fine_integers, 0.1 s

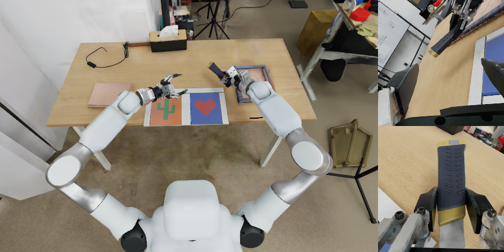R 746 -196 85, 82 42 -40, 54 -79 27, 32. L 634 7 150, 55 -81 -19, -66 -28 -70, 72. Camera -101 4 886, 55 -1 -84, -4 -100 -2
74593,-19560,8522,-23589,-9667,-16682,3210,63407,671,14969,14827,-18065,19224,7233

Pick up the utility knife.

70769,-17390,9780,-21222,-13803,-18700,0,63429,678,15091,13996,-18927,19616,7122
